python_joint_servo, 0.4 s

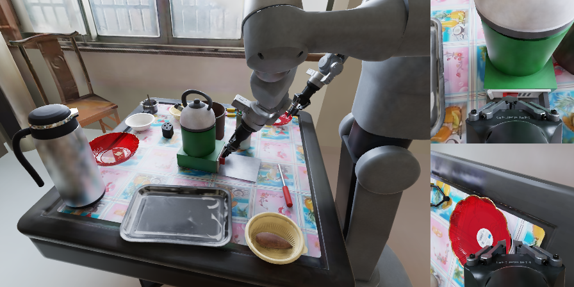R joints -11 -15 -94 110 150 -1 -6, 196 -458 19, 47 17 -86, -81 -30 -50, 13. L joints 161 77 -81 -100 -145 -17 -55, 463 -19 51, 49 -5 -87, -10 -100 0, 0. Camera 352 675 599, 16 -81 -57, -98 -20 0
right.servo_j([-0.199, -0.265, -1.648, 1.926, 2.627, -0.014, -0.105])
right.gripper.move(0.013)
left.servo_j([2.802, 1.338, -1.409, -1.746, -2.525, -0.291, -0.953])
left.gripper.move(0.000)

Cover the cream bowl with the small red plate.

right.servo_j([-0.195, -0.265, -1.647, 1.923, 2.628, -0.017, -0.102])
right.gripper.move(0.000)
left.servo_j([2.796, 1.324, -1.399, -1.757, -2.519, -0.290, -0.947])
